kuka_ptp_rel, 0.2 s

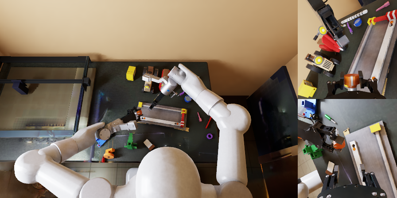R joints 89 10 -107 -47 71 55 63, 474 37 153, -28 50 -82, 78 -38 -49, 44. L joints -71 61 116 -101 -28 -17 10, 448 111 110, 59 -73 -35, -75 -33 -58, 30. Camera 36 52 1191, 42 0 -91, 0 -100 0

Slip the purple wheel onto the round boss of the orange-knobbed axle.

R: PTP_REL {A1 -1.24, A2 -0.15, A3 1.25, A4 0.69, A5 1.43, A6 0.38, A7 -0.37}
R: GRIP(43.5)
L: PTP_REL {A1 -0.47, A2 -0.70, A3 0.26, A4 1.10, A5 3.66, A6 -1.93, A7 -0.38}
L: GRIP(0.0)
